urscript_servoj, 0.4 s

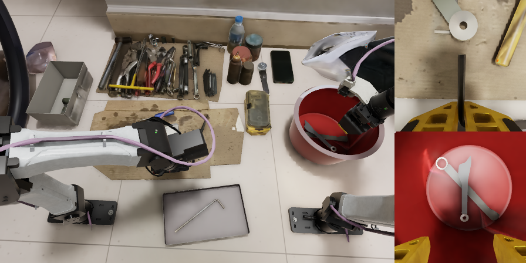R joints -18 79 73 -77 -12 -58, 246 -403 176, 18 17 -97, 66 -75 -1, 56. L joints -71 94 67 -59 -15 -77, 140 89 91, 28 1 -96, 11 -99 2, 5. Camera -83 -6 722, 46 4 -89, 4 -100 -2
servoj([-0.3121, 1.3789, 1.2778, -1.3474, -0.2158, -1.0159]) # right
rq_move(104) # right
servoj([-1.2372, 1.6333, 1.1760, -1.0294, -0.2704, -1.3392]) # left
rq_move(242) # left

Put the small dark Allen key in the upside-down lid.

servoj([-0.0336, 1.3105, 1.2015, -1.2697, -0.1824, -0.7208]) # right
rq_move(102) # right
servoj([-1.4304, 1.7337, 1.2707, -1.0851, -0.2746, -1.5118]) # left
rq_move(255) # left
